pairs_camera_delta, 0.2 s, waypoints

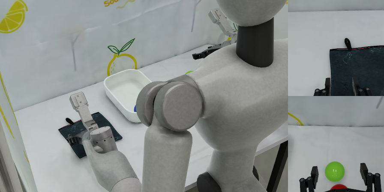R 220 -161 1539, -48 -1 88, 81 -40 43, 71. L -220 128 1372, -45 -2 89, 84 -35 41, 38. Camera 1050, 0 -76 -65

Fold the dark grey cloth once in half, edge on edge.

L: position x=-3 y=+12 z=+3 rotation rx=-0.2 ry=-1.0 rz=-0.6 grip=-1
